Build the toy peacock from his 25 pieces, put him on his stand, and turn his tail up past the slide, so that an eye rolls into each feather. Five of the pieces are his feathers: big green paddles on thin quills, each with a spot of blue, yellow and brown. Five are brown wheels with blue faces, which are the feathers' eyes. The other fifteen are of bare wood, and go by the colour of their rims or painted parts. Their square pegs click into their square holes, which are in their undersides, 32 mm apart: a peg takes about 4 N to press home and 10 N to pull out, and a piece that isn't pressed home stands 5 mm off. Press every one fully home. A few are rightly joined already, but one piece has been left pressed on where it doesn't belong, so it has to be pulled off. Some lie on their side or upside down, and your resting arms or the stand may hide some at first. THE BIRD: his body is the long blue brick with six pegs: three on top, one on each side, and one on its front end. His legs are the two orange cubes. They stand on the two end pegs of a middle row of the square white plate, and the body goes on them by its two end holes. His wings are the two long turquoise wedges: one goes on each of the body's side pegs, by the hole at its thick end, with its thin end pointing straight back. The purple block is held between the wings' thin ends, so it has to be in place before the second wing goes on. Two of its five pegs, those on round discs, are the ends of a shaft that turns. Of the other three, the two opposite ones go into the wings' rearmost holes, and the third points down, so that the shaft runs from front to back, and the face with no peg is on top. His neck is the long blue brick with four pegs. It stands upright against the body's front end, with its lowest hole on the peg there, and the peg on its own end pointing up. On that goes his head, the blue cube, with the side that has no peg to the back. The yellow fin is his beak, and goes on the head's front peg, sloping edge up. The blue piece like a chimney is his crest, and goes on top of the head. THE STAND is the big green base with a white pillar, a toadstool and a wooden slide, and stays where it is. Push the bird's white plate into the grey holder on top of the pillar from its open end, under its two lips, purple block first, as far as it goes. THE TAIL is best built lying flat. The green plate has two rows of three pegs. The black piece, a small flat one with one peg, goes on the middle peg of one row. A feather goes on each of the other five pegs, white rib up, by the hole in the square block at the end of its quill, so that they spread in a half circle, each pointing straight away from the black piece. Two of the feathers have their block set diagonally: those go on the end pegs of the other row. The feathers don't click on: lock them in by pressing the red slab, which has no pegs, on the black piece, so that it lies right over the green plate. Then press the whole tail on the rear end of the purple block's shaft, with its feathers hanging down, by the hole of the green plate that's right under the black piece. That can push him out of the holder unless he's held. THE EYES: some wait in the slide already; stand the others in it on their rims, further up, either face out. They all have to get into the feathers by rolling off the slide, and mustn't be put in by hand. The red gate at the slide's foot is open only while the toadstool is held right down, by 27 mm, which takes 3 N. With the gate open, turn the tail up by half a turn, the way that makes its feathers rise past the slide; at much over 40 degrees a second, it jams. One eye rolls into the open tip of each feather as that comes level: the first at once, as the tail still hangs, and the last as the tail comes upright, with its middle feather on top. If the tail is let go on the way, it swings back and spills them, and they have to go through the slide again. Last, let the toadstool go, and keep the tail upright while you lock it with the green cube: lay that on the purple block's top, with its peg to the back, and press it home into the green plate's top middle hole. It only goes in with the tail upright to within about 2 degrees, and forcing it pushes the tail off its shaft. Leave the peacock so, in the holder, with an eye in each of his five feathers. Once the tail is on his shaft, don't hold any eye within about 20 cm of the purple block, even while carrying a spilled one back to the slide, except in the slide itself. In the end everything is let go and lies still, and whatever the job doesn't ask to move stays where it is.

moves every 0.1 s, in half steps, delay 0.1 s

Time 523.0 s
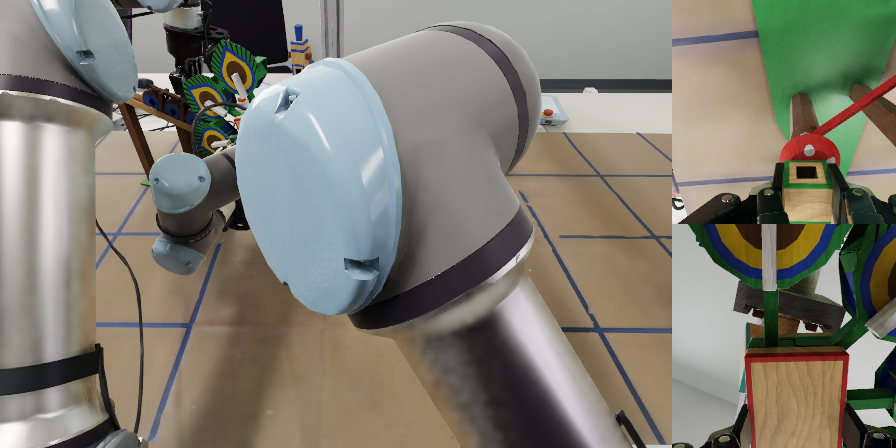C542 R457596427527486595407520530063 L411598470483598503489501401032

R500490500521500560490 L500504498
R500492500521500560490 L500504498
R500492498521500560490 L500504498
R502492498519500560490 L500504498
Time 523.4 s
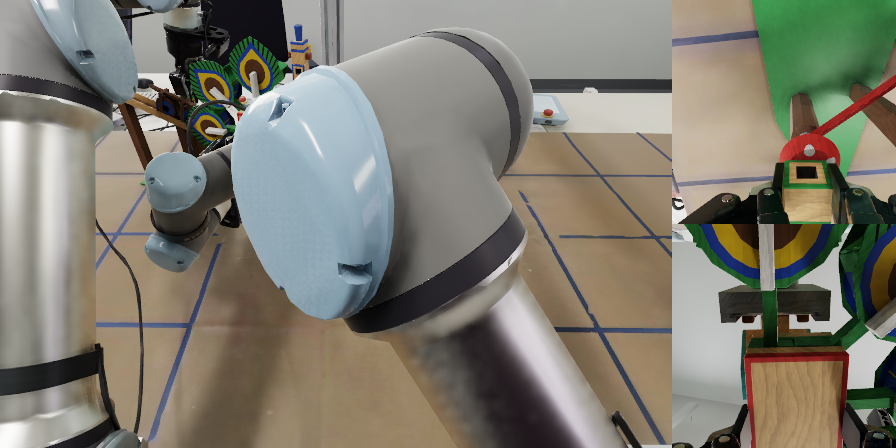C542 R457594427531485594405494530063 L411598470483598503489501401032

R502492498519500560490 L500504498
R502492498519500560490 L500504498
R502492498519500560490 L500504498
R504494498519500560490 L500504498
